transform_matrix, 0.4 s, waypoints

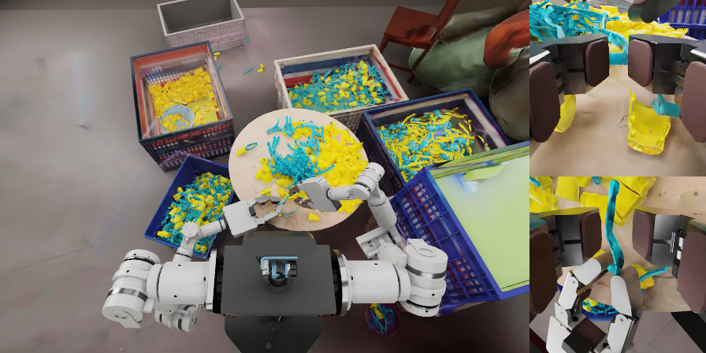R 444 -107 82, 33 42 -85, -67 -52 -52, 36. L 422 -42 46, 39 -92 -9, -92 -39 0, 22. Camera -102 27 1354, 46 1 -89, 0 -100 -1
right matrix: 0.664 -0.673 0.326 0.444 -0.739 -0.524 0.423 -0.107 -0.114 -0.522 -0.845 0.082; gripper: 0.036
left matrix: 0.038 -0.920 0.390 0.422 -0.084 -0.391 -0.916 -0.042 0.996 0.002 -0.092 0.046; gripper: 0.022

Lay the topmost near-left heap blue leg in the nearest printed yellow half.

right matrix: 0.438 -0.893 0.101 0.461 -0.898 -0.429 0.102 -0.103 -0.048 -0.135 -0.990 0.091; gripper: 0.037
